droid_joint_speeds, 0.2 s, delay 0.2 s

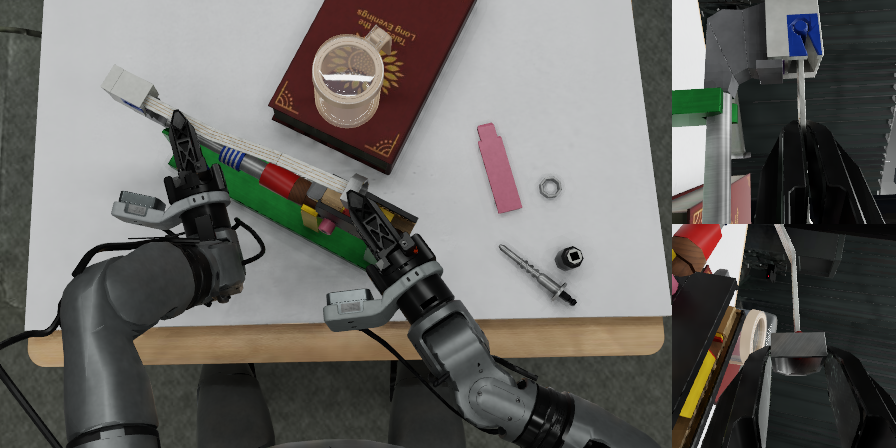R joints -9 -42 51 -37 -67 32 14, 279 -39 215, 84 50 -19, 12 16 98, 28. L joints -77 24 -131 20 100 -34 -83, 395 149 155, 97 24 2, -1 -4 100, 2. Camera 125 -11 952, 18 -1 -98, -4 -100 0

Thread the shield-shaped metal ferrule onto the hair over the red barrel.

[0.01, 0.02, 0.02, -0.01, -0.03, 0.01, 0.01, 1.00, 0.00, 0.00, 0.00, 0.00, 0.00, 0.00, 0.00, 1.00]
